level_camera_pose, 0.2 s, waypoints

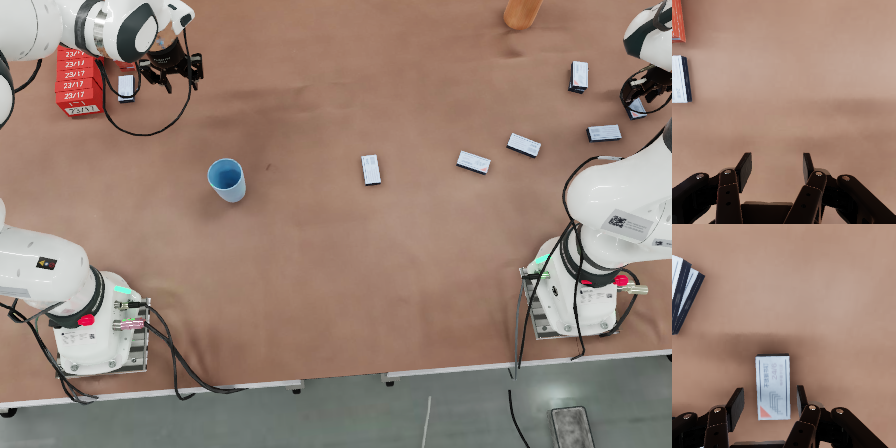R 746 1152 744, 0 100 0, 98 0 21, 58. L -377 1067 734, 2 100 -3, 99 -2 11, 58. Camera 1184, -1 94 34, 100 1 0
R687788436500600500598500521058 L406767434502600497599498511058

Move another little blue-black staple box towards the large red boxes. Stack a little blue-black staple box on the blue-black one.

L415766429500600500599500512058
